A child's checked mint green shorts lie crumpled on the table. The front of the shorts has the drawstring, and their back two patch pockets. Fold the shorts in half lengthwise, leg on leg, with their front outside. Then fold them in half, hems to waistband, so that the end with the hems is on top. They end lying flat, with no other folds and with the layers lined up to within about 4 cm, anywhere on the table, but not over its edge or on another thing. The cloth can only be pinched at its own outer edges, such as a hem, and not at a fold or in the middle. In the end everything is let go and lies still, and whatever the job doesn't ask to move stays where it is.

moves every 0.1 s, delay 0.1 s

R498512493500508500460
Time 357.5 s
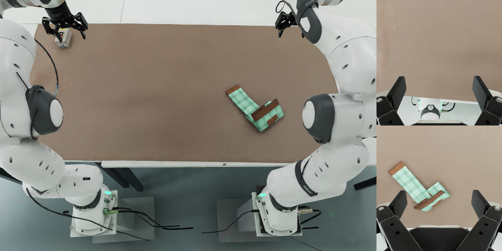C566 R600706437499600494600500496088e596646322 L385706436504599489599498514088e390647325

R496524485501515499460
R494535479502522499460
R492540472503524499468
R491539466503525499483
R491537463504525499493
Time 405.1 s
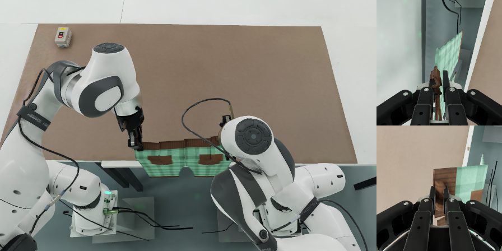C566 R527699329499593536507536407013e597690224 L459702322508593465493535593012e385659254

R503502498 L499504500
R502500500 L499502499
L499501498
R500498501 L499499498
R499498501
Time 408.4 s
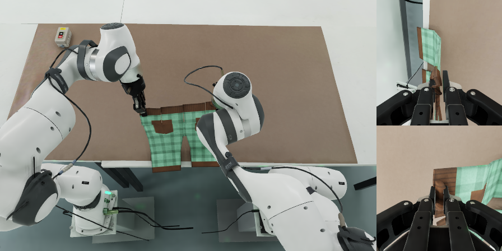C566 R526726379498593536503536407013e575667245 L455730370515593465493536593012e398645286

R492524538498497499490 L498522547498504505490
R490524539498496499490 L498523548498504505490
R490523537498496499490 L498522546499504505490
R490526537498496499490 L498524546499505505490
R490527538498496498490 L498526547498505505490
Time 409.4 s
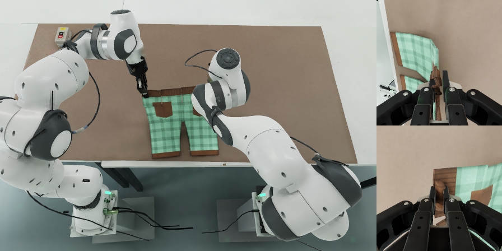C566 R524743408497594533501533406013e564653277 L453746398514591462493539592012e400646319

R490530538498495497490 L499531548498504503490
R489529538498496498490 L498531548498504503490
R488529538498497499490e502495563 L497532549499504504490
R488528537498497499490e499500559 L497533549499504504490
R489526535499497499490 L498531547499504504490
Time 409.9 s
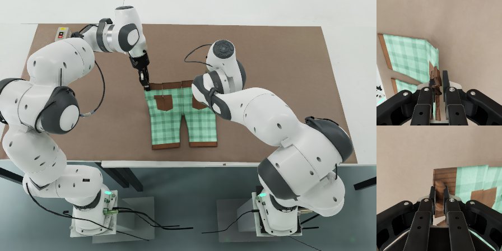C566 R524754423497595530503530405013e564650298 L453756413514591460493541591012e400652336

R490519524500497498490 L499525537499504504490
R491517519501497497490 L500523532499504504490
R491516515501496496490 L500520527499504504490
R491516513501495495490 L500517524500504504490
R492516512501495495490 L500516521500504504490
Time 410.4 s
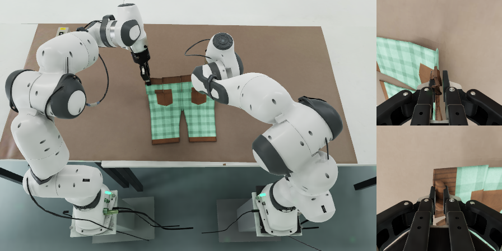C566 R523759433495596528501528404013e562651311 L452762424515590459493542590012e400658348

R493516511502496495490 L500514518499504504490
R493517509502496495490 L501513516499505505490
R493517509502496494490 L501513514499505505490
R493517509502496494490 L501513513499505505490
R493517509502496494490 L501513512499505505490
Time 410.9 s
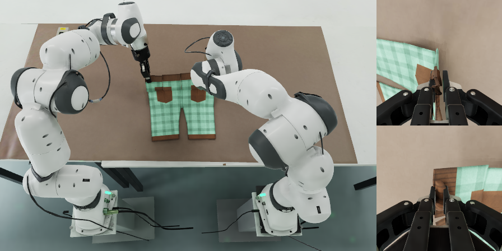C566 R522761436494596528502528404013e561653315 L452765429515590459493542590012e400661352

R494517508502497494490 L501512511499504505490
R494516506502497494490 L501511508500504505490
R494514503502496494490 L501509506500504505490
R493513501501496495490 L502508504500505505490
R493512500501496495490 L502507504500505505490
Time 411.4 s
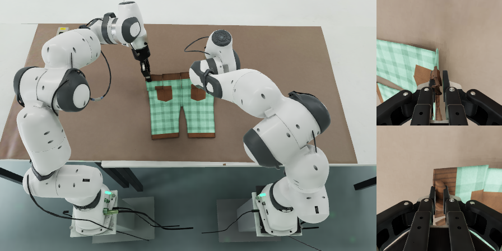C566 R523762438496596528502529404013e558654316 L452766430515590459493543590012e400663354

R493511500501496495490 L502507504500505505490
R494511500501496495490 L501508504500505505490
R494511500501497496490 L502507503499504504490
R497509501501498496490 L502505502499502503490
R499505501 L501503502
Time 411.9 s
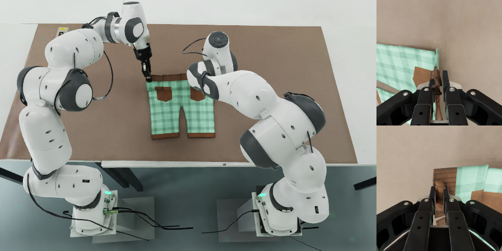C566 R521765438498596529506529404013e555656316 L452768431510590458496542591012e401665356

hold
R500498501 L499498500
R500497499 L499497499
R500497499 L499497498
R500497498 L500498498
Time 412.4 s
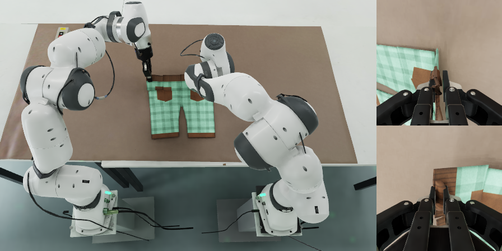C566 R521766439500596530507530405013e553658316 L452769432510590458495543590012e402666357

R500497498 L500498498
R500498497 L500498498
R500498497 L500499498
R500498497 L500498498
R499498497 L500499498
R500499497 L500499498
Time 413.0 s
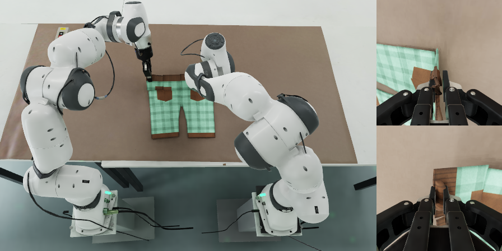C566 R521765439499595530506530405013e553657316 L452769432510590458495543590012e402666357

R500500497 L500499498
R501501497 L500499498
R501502497 L500499498
R501502497 L500499498
R501502498 L500499497
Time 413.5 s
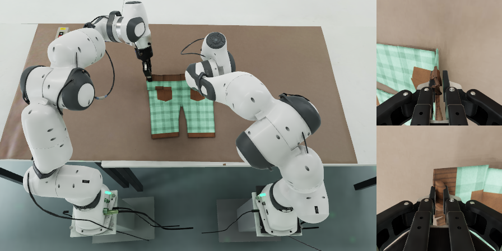C566 R521765439499596529506529405013e554657316 L452768432510590458495542590012e402666357

R500501498 L499500497
L499500498
hold
hold
hold
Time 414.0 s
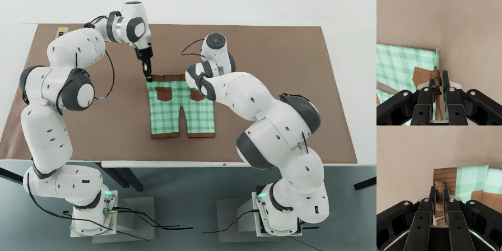C566 R521765438499596529507529405013e554657316 L452768431509590458495543590012e402665356

hold
hold
hold
R501500500500501500532 L500501501500500500532
R501500500500501500532 L500501501500500500532
R501500500500501500532 L500501501500500500532
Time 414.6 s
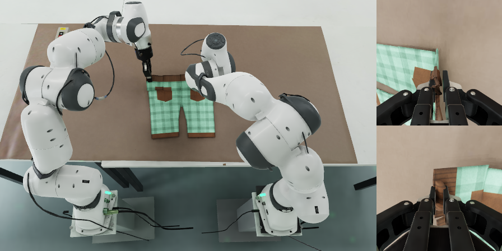C566 R521765438499596529506529405029e554657316 L452768431509590458495543590029e402665356

R500500500500500500521 L500501501500500500522
R500500500500500500509 L500501500500500500510
hold
hold
hold
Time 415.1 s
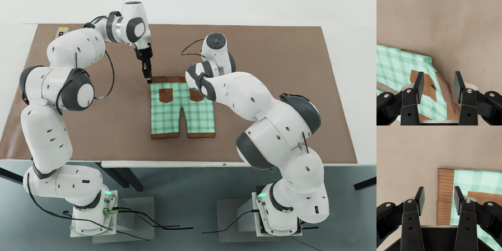C566 R521765438499596529506529405044e554657316 L452768431509590458495543590045e402665356

hold
hold
hold
hold
R504485504493500500500 L502486507508502500500
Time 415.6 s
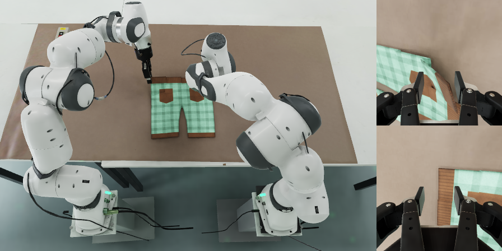C566 R521765438499596529506529405044e555656316 L452768431509590458495543590045e402665355

R509470509486500499500 L504472514516504500500
R521464507484500499495 L508469509517509499495
R532461506487499499495 L511471499515514499495
R539467500490499498500 L511479492512517499500
R541477490493499499500 L513490488509518499500
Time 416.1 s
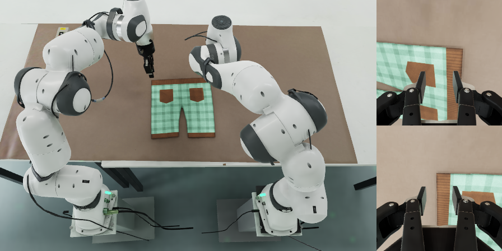C566 R529756438499599514505514401039e559654318 L456759434508596473503527596039e402660350

R541483484494498499500 L514497487506519499500
R541487479495498499500e538482490 L516501487505520499500
R529493481496498500500e529486491 L511501491504515499500
R528494479497498500500 L512500491504516498500
R530493480497498500500 L512499490504517498500
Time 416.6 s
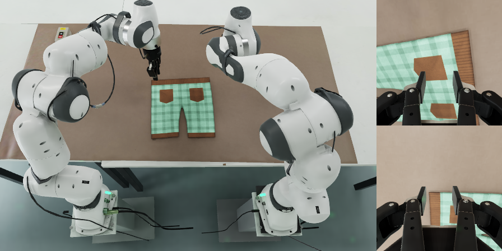C566 R543750433500600509505509400039e571649316 L462759429504597477522522595039e404657345

R524495484 L508498493503514499500
R523496483497500502500e524492490 L510498491503514499500
R516498488 L507498494503511499500
R512496493 L504498497503509499500
R518491492 L506498495503511499500
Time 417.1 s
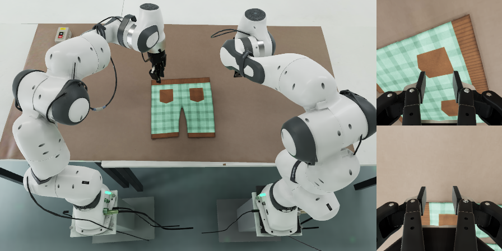C566 R553750427498600505505505400039e581646313 L466759426503598478534519592039e405656344

R527487487500499498500 L510498492504515499500
R540484484500499497500 L515498489504518499500
R535483488501500496500 L513498490503515499500
R535480486502500495500 L513497490504515499500
R535480482502500496500 L513498490504517499500
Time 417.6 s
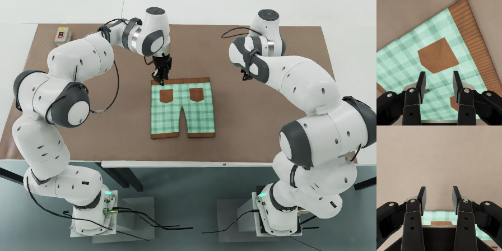C566 R564749422497600500507501400039e578645308 L471759422501598481550516585039e406655342

R540479479502500496500 L514498489504519498500
R533481483502501496500 L511498491503515499500
R533481483502501497500 L511498491504515499500
R534481481502500497500 L512498491504516499500
R539480478501500498500 L515499489504519498500
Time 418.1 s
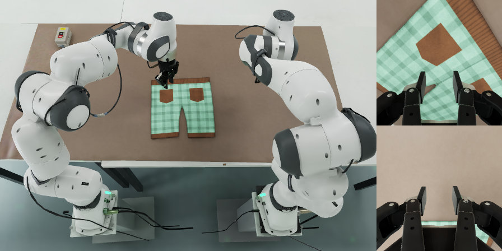C566 R576746417498600499506499400039e574646303 L476760418499599484563513577039e407655340

R530481482 L511498491504515499500
R517483488503500498500 L514499489504518499500
R504486493503500498500 L518499486505522498500
R498488495503500498500 L523500483505526498500
R498488495503500498500 L526501480506528498500
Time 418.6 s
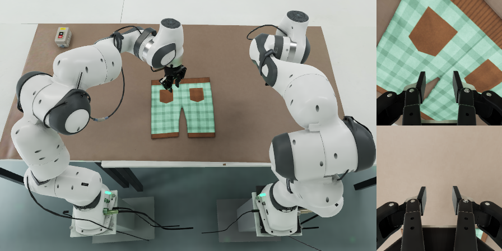C566 R583744413499600498506498400039e572646299 L484761412498599488581508559039e409654337

R499488496503500499500 L527501479506529498500
R500489497503500498500 L527501480506529498500
R502491498503500498500 L524500482506528498500
R503493499 L520499485505525498500
R503496499 L516499489505521498500
